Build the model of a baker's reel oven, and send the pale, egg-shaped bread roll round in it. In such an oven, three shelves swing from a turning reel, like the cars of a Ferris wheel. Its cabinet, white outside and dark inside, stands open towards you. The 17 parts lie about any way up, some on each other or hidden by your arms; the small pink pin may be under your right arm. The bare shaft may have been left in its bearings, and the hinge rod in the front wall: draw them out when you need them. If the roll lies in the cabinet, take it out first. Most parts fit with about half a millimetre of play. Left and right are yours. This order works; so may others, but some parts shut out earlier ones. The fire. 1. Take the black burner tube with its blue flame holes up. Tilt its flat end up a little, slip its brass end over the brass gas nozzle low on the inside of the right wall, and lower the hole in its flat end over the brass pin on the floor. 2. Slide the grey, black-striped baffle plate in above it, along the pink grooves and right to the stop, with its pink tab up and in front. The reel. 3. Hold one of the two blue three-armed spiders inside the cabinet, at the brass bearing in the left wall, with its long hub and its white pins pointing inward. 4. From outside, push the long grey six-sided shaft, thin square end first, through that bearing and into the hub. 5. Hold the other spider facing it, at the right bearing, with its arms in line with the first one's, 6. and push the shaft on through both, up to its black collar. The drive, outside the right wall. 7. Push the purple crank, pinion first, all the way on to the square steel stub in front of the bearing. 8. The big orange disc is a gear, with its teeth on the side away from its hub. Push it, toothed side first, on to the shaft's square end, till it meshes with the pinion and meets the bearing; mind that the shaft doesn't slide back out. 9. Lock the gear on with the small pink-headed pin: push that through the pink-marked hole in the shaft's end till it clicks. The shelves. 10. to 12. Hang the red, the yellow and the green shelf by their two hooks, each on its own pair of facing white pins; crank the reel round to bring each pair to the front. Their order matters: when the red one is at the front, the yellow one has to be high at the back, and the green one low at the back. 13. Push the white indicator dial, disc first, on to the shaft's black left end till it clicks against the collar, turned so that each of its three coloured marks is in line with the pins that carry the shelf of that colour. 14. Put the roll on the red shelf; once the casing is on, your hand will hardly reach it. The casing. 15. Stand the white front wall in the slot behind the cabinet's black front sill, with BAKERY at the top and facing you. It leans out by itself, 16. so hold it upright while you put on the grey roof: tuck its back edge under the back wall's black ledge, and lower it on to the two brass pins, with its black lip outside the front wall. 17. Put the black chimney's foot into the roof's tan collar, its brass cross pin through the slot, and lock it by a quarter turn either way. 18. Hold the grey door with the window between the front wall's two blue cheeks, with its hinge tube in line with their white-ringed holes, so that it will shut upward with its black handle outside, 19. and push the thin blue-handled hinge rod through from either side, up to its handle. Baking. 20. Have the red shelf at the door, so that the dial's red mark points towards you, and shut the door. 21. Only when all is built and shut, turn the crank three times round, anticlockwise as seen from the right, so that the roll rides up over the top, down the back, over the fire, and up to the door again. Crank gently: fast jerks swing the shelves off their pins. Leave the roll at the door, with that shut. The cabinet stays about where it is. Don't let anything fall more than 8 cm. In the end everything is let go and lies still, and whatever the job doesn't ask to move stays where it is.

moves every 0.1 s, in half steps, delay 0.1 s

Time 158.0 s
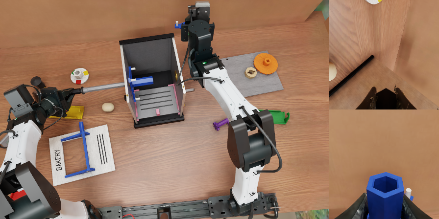C570 R523667394503520598600493498026 L413700337538557573488425565019

R455378429516492479490
R450388418514488473490
R456408415510488469490
R465422425510492471490
